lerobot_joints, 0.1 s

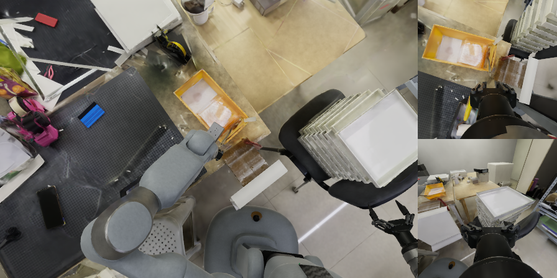R joints -121 73 71 135 20 -32 -37, 296 -342 127, 78 22 -59, 26 -96 -1, 102. L joints 113 40 -41 -106 -115 38 4, 421 295 104, 10 -17 -98, -49 -87 10, 31. Camera 298 305 1200, 15 2 -99, 11 -99 0
{"right_j1.pos": -121.3, "right_j2.pos": 72.8, "right_j3.pos": 71.1, "right_j4.pos": 134.6, "right_j5.pos": 20.3, "right_j6.pos": -32.0, "right_j7.pos": -37.4, "right_grip.pos": 100, "left_j1.pos": 112.9, "left_j2.pos": 39.8, "left_j3.pos": -41.3, "left_j4.pos": -106.2, "left_j5.pos": -114.7, "left_j6.pos": 37.5, "left_j7.pos": 4.2, "left_grip.pos": 31}

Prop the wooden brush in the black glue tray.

{"right_j1.pos": -121.3, "right_j2.pos": 72.8, "right_j3.pos": 71.1, "right_j4.pos": 134.6, "right_j5.pos": 20.3, "right_j6.pos": -32.0, "right_j7.pos": -37.4, "right_grip.pos": 100, "left_j1.pos": 115.9, "left_j2.pos": 46.1, "left_j3.pos": -39.8, "left_j4.pos": -103.5, "left_j5.pos": -117.5, "left_j6.pos": 32.7, "left_j7.pos": 6.7, "left_grip.pos": 30}
